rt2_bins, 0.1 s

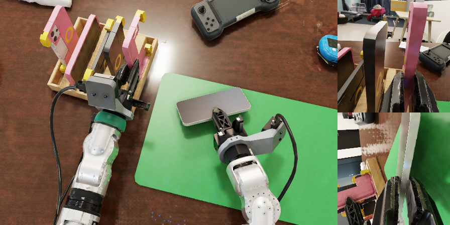R 355 -27 37, 79 41 -46, -41 -20 -89, 7. L 398 159 106, 99 -10 5, -10 -99 4, 10. Camera 120 25 705, 31 7 -95, 22 -98 0

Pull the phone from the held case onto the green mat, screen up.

0 128 128 128 128 128 128 255 128 128 125 128 130 128 255
